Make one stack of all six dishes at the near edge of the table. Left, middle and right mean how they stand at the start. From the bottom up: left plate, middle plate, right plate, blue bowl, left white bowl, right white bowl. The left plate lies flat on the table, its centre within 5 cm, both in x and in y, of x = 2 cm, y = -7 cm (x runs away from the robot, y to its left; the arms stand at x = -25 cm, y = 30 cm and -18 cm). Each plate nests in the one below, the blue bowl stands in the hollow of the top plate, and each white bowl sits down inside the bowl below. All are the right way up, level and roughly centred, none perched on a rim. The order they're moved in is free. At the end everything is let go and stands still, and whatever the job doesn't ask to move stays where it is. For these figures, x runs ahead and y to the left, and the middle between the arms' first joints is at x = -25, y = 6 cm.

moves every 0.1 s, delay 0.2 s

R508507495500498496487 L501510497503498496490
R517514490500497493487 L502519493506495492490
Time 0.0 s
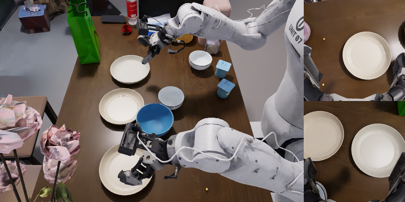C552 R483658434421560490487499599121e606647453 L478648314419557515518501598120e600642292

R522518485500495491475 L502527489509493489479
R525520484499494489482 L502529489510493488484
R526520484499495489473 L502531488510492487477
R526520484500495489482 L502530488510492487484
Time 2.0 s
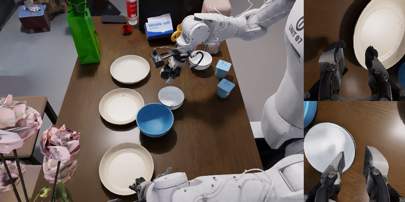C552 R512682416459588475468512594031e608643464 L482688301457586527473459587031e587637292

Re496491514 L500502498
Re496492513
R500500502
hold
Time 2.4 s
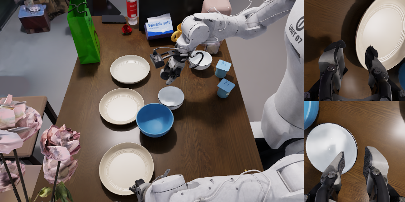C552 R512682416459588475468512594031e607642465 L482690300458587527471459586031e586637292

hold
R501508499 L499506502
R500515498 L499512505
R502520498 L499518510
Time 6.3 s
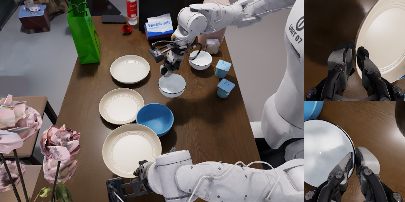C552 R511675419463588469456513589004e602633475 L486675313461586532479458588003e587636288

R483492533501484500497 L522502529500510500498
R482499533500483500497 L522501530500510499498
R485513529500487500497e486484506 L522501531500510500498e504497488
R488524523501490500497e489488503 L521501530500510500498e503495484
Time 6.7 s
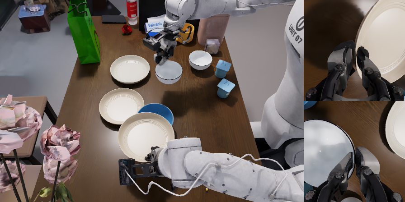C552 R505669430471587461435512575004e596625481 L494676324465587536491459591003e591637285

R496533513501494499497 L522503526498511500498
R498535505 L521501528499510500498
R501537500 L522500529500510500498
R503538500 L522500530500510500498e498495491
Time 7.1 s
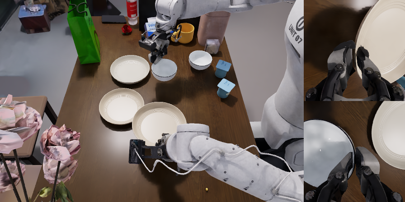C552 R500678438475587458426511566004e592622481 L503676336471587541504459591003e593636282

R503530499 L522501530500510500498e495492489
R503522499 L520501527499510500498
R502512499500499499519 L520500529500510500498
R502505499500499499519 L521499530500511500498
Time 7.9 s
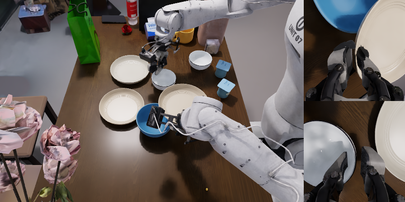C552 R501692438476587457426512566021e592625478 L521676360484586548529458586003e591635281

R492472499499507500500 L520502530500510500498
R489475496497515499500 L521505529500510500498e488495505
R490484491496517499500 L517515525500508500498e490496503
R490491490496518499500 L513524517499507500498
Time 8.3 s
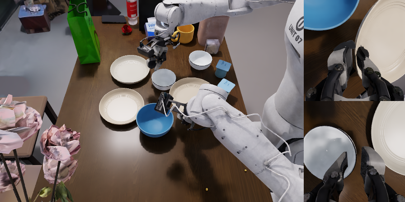C552 R499684438474587458432514572021e592624479 L529676372491586550541458581003e588634284

R492497488495518499500 L508531510499504500498
R491497488495518499500 L504535505
R491499489495518499500 L503537501
R490499488495518499500 L503536500
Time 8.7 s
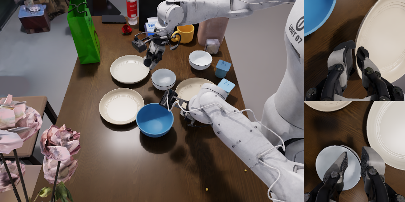C552 R494680435464585462454520587021e593626477 L533686378493586550548459578003e587635286

R491501489496518498505 L502529500
R491501488496517499505 L502522500
R491502488495518499500 L501511500500500499518
R491504489495518499500 L501504500500500499518
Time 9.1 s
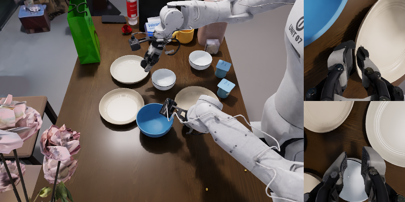C552 R489679431455583468481526595024e592630473 L534698378494587550547459578003e589637288

R491506489495518499500 L500501501500500500513
R491507488495518499500
R491510488496518499500 L498491496
R491512489496518498500 L496481492
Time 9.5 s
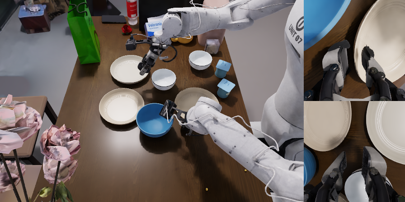C552 R485680427448582475507533594025e592634467 L534700378494587550547459578019e589637288

R492513490496516498500 L491471490
R493513491496514499500 L488466490499498501500
R495512493496512499500 L488468491498497501500
R496512494497511498500 L488468493498496501500
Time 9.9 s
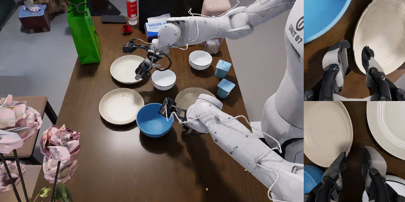C552 R480684423444581484531538587025e590638458 L532692375495587549547459578019e588635286

R495512494498511499500 L487467492498495500500
R496510494498510499500e500508475 L487469493498496500500e482484492
R499506496498505499500e502506481 L483472491497495501500e479481491
R502504498 L480475487495494501500
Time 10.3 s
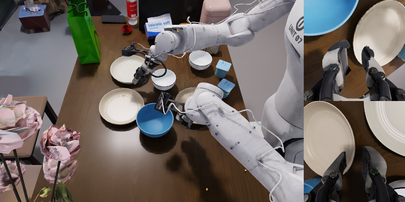C552 R478688421443581491545541579025e589641451 L528679372492588546541461582019e584632284

R501503500 L477481486494492500505
R501502500 L475487484494490501505
R501502500 L473495483493489501505e482481497
L473501482493489500500e481480498
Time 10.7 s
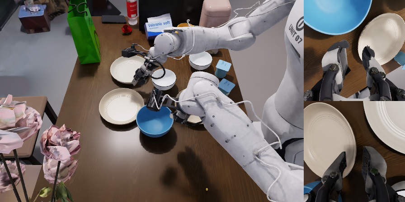C552 R477689421443582491548542577025e589642447 L520671367487591539532467589022e576625282

Re502503491 L472506480493489500500
Re503504490 L475509482494490500500
R501501498 L485507490496494500500
L488508493497495500500
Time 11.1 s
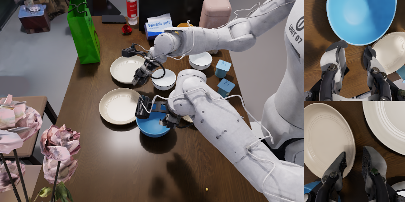C552 R477689421443582491548541578025e590642445 L509672360482594528517475595025e571619282

L487510492497495500500e492492503
L488510492497495499500e491491502
Re502503490 L490507492496496500500
Re502503489 L492506494497497500505
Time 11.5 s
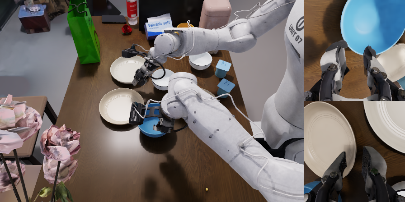C552 R478689421443582491548542577025e590643444 L504675357481596522510479597025e568618284

R501501498 L494505496498498500505
L494505496
L495505497499498500500
L495505497
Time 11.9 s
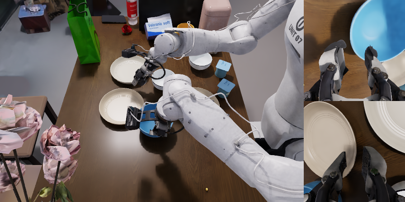C552 R478689420443582491548542577025e590643442 L501678354480596518506483598030e567617285

L495505497499498500500
Re502502489 L496504498
Re502502490 L498501499
Le497495499
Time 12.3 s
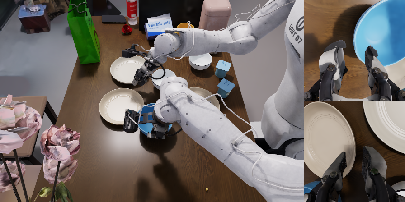C552 R478689421443582492548541578025e591643442 L499680353480597517503484599030e566617286

Le497495499
R500500502 L499500498
hold
hold
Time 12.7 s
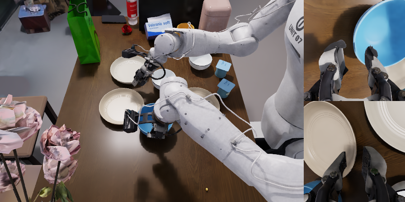C552 R478689420443582491548542577025e591644440 L499680353480597517503484599030e566616286

hold
hold
hold
hold
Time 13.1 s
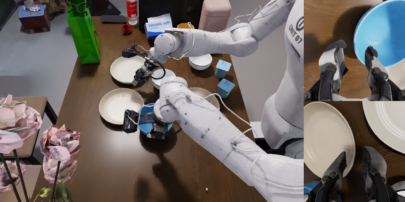C552 R478689421443582491548542577025e591644439 L499680353480597516503484599030e566616286

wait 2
R497510497
R495520493
R496526491
R495524491
R497514495500500500474
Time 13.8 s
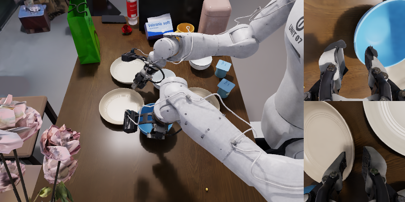C552 R477695419443582491547541578025e590644437 L499680353480597516503484599030e566616286

R499504498500500500474
R498499500500500500487
hold
hold
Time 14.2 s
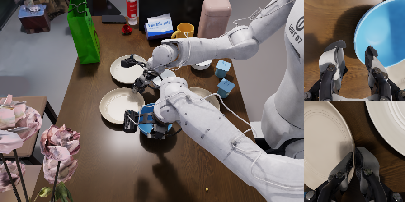C552 R476700417443582491547541578003e589644435 L499680353480597516503484599030e566616286

hold
R497492503
R494485505
R492470505
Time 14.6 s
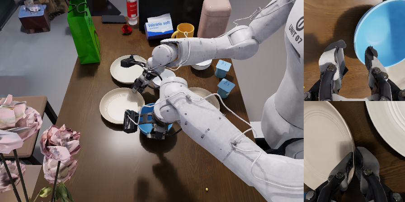C552 R476700417444582491548541578003e589643435 L499680353480597516503484599030e566616286

R494460503e495497501
R495455502e495497500
R497456500
R497464501
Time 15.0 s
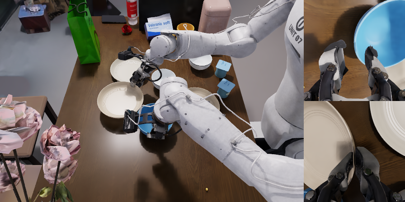C552 R474688419444583491548540578003e587642436 L499680353480597516503484599030e566616286

R497473502
R498487501
R498495501e499500494
Re500501494
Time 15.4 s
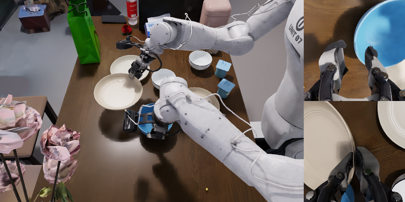C552 R474676418444582491548541578003e585641438 L499680353480597516503484599030e566616286

hold
hold
hold
hold
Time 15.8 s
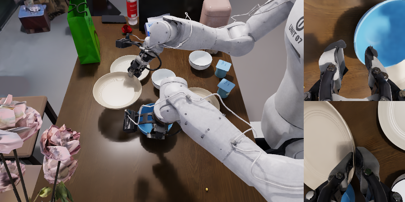C552 R473675419443582491548541578003e586641437 L499680353480597516503484599030e566616286

hold
R511500500500498500498
R523500501500496500498
R531500502500494500498
R534500502500493500498
R535500501499493501498e531513507
R535501501499493501498e532512506
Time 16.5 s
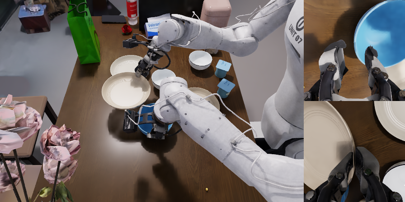C552 R483675419444582487542542580003e592644441 L499680353480597516503484599030e566616286

R536501502499494500498
R536500502500493500498
R535500502500493500498
R536501502500493500498
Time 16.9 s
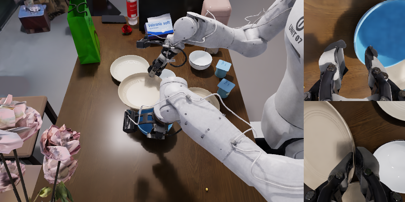C552 R497675419445581480533543584003e605649445 L499680353480597516503484599030e566616286

R536501502500493500498
R536500502499493500498e531497524
R536500502499493500498e531494527
R535501504501494501498
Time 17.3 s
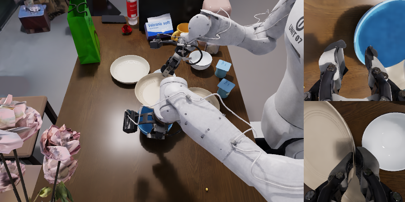C552 R512675419448581474524544587003e617650450 L499680353480597516503484599030e566616286

R536501502500493500498
R537501502499493500498e532489521
R536501503500493500498e532486523
R536502503501493500498
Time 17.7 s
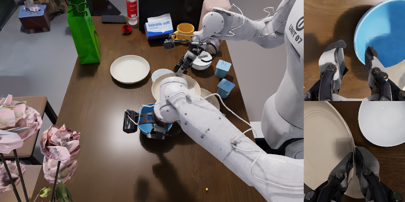C552 R526675419450580467515545588003e630647458 L499680353480597516503484599030e566616286

R535506502500494500498
R534510502500494500498
R526521501500495499498e527487507
R517529501e519491504
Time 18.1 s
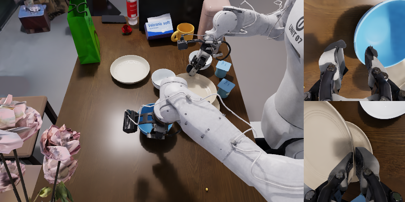C552 R540676420453580463506545589003e643642463 L499680353480597516503484599030e566616286

R509535501
R505536500
R502528500
R502521500
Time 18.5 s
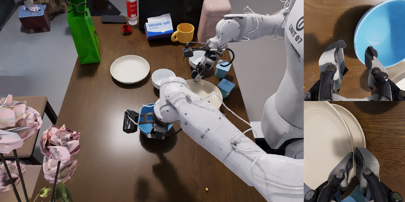C552 R546688420455580461503545589003e650639464 L499680353480597516503484599030e566616286

R500510499499500500540
R500503499500500500540
R500500499500500500529
R500500500500500500510
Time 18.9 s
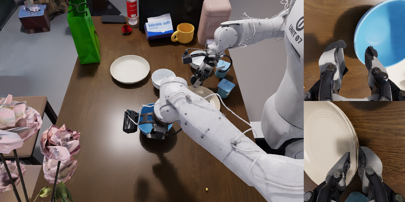C552 R546695420455580461503545589022e651640463 L499680353480597516503484599030e566616286

hold
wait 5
R500490505
R500480510
R493478518500503500500
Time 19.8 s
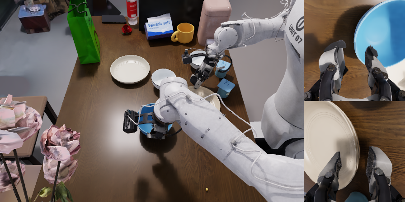C552 R546694420455580461503545589041e650639463 L499680353480597516503484599030e566616286

R487481522500505499500
R479489524501508499500
R473495523501510500500
R473499523500511499500
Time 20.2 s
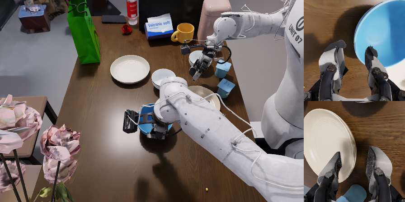C552 R543687427454581463508546589041e649639465 L499680353480597516503484599030e566616286

R473499523500511498500
R473499523500511498496
R473499523500511499500
R473500523500511499500
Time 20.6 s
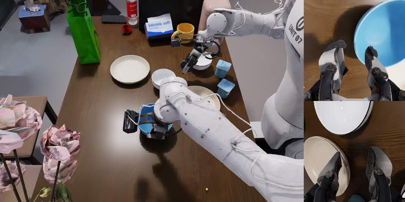C552 R532686436451582470523545586041e641642465 L499680353480597516503484599030e566616286

R473500523500511498500
R473499522500510498500
R473499521500510499500
R473500522500511499500
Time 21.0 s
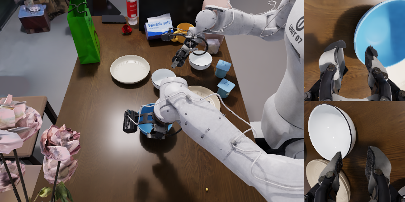C552 R522686446449583478537544581038e632644464 L499680353480597516503484599030e566616286

R473500522499511498500
R473500522499510498495
R473501521500510499495
R473502521500511499495
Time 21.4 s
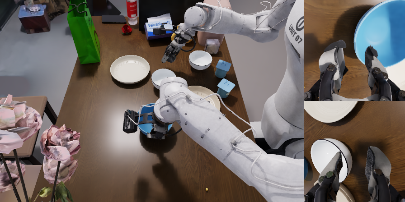C552 R511686455448584485551544574038e622645464 L499680353480597516503484599030e566616286

R474502520500510498500
R484501513500506499500
R486501510500505499500
R486504512500506499500e483501489
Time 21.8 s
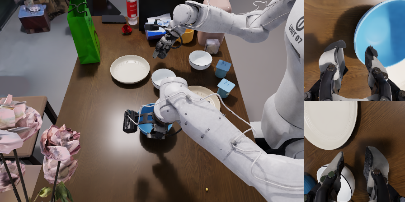C552 R502687463448585493561543567032e611644462 L499680353480597516503484599030e566616286

R485502512500506499500e483501488
R489501507499505499500
R491501506499504500500
R493502506500503500500
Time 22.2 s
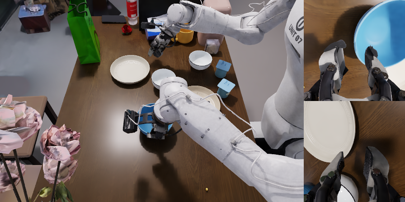C552 R496688468449586497567542562032e606644459 L499680353480597516503484599030e566616286

R494503506500503499500
R494502505
R494502504500502500500e492501490
R494503504500502500500e492502488
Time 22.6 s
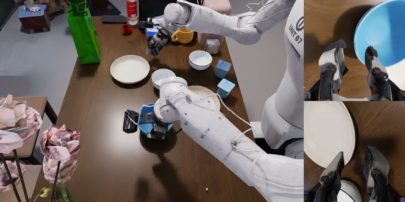C552 R494689470450586498570542558032e602644458 L499680353480597516503484599030e566616286

R496502502
R498501502
hold
hold
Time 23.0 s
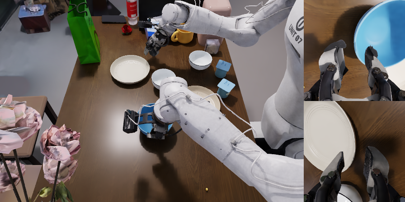C552 R492689472450586499571542557032e600644456 L499680353480597516503484599030e566616286

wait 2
R496510498 L500511502
R493520496 L500522505
R493526493 L502529506
R492526493 L502529506
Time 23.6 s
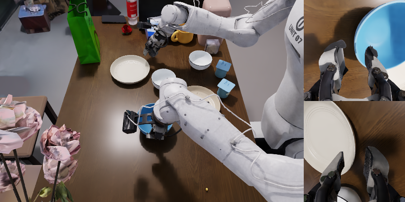C552 R491692472449586500571541557032e599644455 L498682353479596516503484599030e566617287

R495515495499501499468 L502518503499500499470
R499504497499501499468 L502507501499500499470
R499499500500500500481 L500501500500500500483
hold
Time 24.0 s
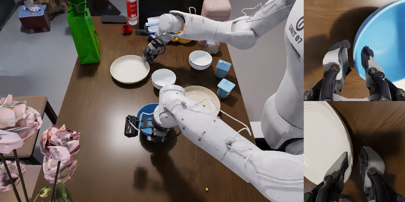C552 R488700470450587500571541557011e596644452 L499691355480597516503484599011e567620290

hold
hold
R500491500 L500493501
R500482500 L500485500
R499474501 L499483500
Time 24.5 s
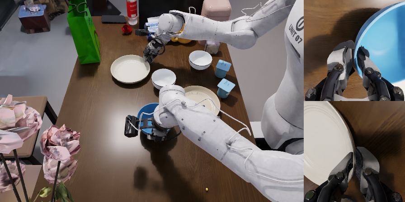C552 R488700469451587499571541556003e596644452 L499691355480597516503484599004e567620290

R499474502e499500499 L498487500
R499478502e498500497 L499490500
R498481500 L499491500
R498486500 L499493500
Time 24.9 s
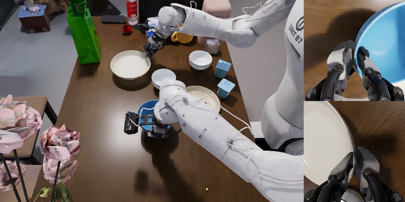C552 R489691470451587500572540557003e596643453 L499686355480597516503484599004e566618289

R498482501 L499489500
R499478501 L500483500
R498484502 L499487500
R499493502 L499495500
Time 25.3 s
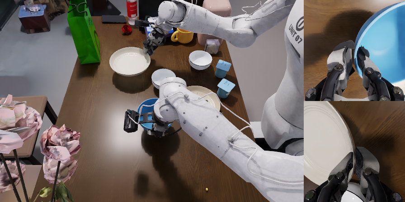C552 R489685469451587499572541556003e595643453 L499682355480597516503484599004e566617288

hold
hold
hold
hold
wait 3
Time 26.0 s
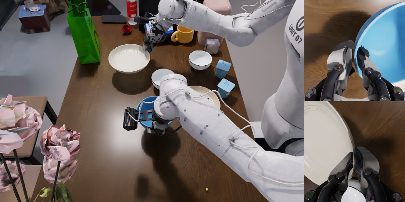C552 R488682469450587499571541557003e595642455 L499680355480597516503484599004e565616287

R506494494500496500498
R512488487500492500498
R518488481500487501498
R522491478500484501498
R525496477500484500498
R524498476499484500498
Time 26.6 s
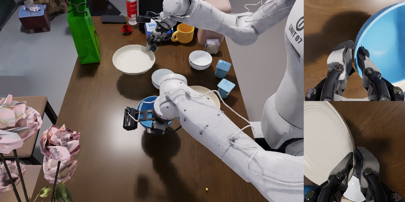C552 R494677463450586492562542566003e600643457 L499680355480597516503484599004e565616287

R524500476499484500498e521496521
R525500476500484500498e521493525
R526502479501483500498
R525502476500483500498
